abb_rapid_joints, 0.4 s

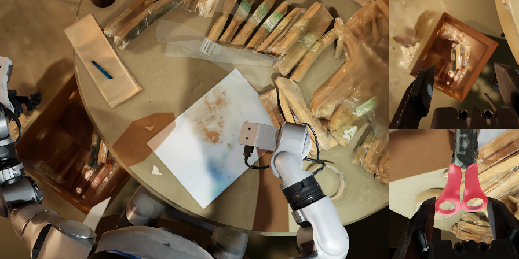R joints -57 -40 58 8 -36 42 91, 319 -184 84, 11 -26 -96, 99 9 9, 56. L joints -6 57 36 15 6 72 -54, 219 441 76, 50 16 -85, 31 -95 0, 68. Camera 148 -12 858, 17 7 -98, 36 -93 0
T_ROB_R: MoveAbsJ [-57.4,-40.3,58.5,8.3,-36.1,41.9,91.2], vmax, fine, tool0;
T_ROB_R: g_MoveTo 56.2;
T_ROB_L: MoveAbsJ [-6.4,56.9,35.7,15.1,5.7,72.0,-54.1], vmax, fine, tool0;
T_ROB_L: g_MoveTo 67.8;

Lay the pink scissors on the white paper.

T_ROB_R: MoveAbsJ [-68.8,-12.7,72.9,30.2,-26.2,64.3,87.1], vmax, fine, tool0;
T_ROB_R: g_MoveTo 15.7;
